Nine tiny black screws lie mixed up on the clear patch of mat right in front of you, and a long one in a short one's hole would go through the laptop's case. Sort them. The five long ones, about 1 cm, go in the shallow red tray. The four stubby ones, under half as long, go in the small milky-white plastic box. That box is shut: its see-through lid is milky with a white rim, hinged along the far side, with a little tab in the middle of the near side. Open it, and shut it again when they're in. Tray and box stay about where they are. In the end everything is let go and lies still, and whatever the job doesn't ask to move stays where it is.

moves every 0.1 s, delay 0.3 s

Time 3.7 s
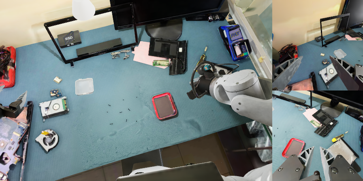C573 R550678311477588542582494556015e629593249 L399665299517557580597503477079e415623174

R463507489494496496500
R464508488494496496500
R464509488494496496500
R464510489494496496500
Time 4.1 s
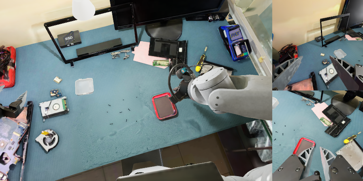C573 R536681306482593532580495560015e621598267 L399665299517557580597503477079e415623174

R464511489494496496500
R465512488494497496500
R466513487494497496500
R467514487494497496500
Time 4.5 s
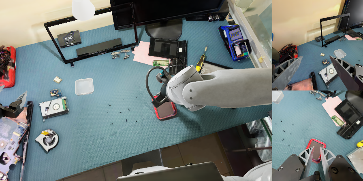C573 R523685302487597522577495563015e607602283 L399665299517557580597503477079e415623174

R468515487493497496500
R468515487493497496500
R469515488494497496500
R480509492496497498500
